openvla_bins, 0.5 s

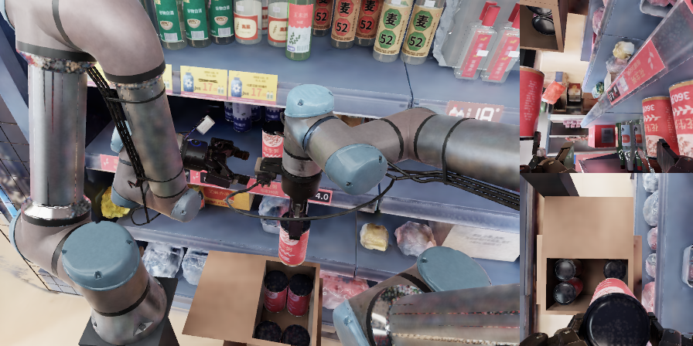R 80 112 757, 0 74 67, 16 -66 73, 66. L -27 -12 864, 94 23 25, -3 -67 74, 88. Camera 373, 0 -74 -67

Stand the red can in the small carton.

130 151 129 128 128 128 75 124 115 147 128 120 119 255
